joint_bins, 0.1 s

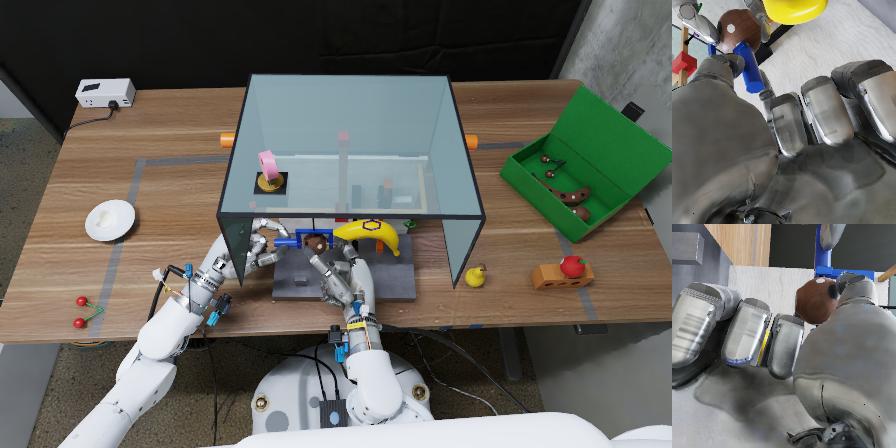R joints -82 -16 -41 -115 11 11 -38, 401 48 166, 56 82 14, -71 38 59, 43, tips -65 -139 231, -64 -194 231, -28 -145 132, -7 -147 129, 13 -153 122. L joints 67 43 25 -86 -27 -46 -12, 412 98 173, -8 -100 -5, 99 -8 -10, 13, tips -63 156 215, -64 178 217, -33 152 123, -12 153 120, 8 160 113. Camera 33 31 868, 51 -3 -86, -7 -100 0

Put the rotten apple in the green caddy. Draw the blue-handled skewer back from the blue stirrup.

128 129 128 129 127 128 128 0 128 128 128 128 128 128 128 128 128 128 128 128 128 128 128 128 128 128 128 128 128 128 0 128 128 128 128 128 128 128 128 128 128 128 128 128 128 128
